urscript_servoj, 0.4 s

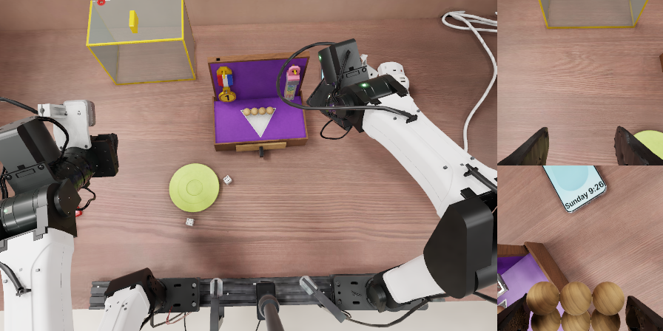R joints 18 101 76 -39 13 51, 413 -157 141, 46 -9 -88, -55 -81 -21, 59. L joints 17 58 51 -40 12 12, 295 314 228, 70 2 -72, 3 -100 0, 43. Camera 63 33 785, 30 0 -95, -1 -100 -1
servoj([0.3212, 1.7590, 1.3205, -0.6881, 0.2216, 0.8833]) # right
rq_move(100) # right
servoj([0.2917, 1.0173, 0.8911, -0.6896, 0.2047, 0.2129]) # left
rq_move(141) # left

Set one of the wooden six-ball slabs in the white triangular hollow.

servoj([0.6598, 1.6751, 1.0006, -0.1544, 0.5074, 0.5828]) # right
rq_move(128) # right
rq_move(138) # left
